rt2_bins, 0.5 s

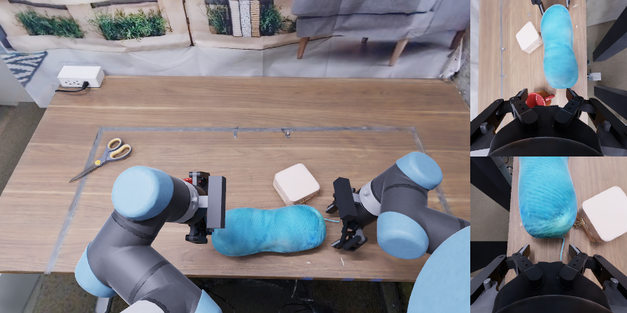R 413 -201 38, 0 33 -94, 100 0 0, 85. L 407 105 152, 35 -27 -90, -93 1 -36, 85. Camera 91 47 795, 58 0 -81, 1 -100 0

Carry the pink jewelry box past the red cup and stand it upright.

0 133 120 137 134 127 122 0 144 113 121 117 138 119 0
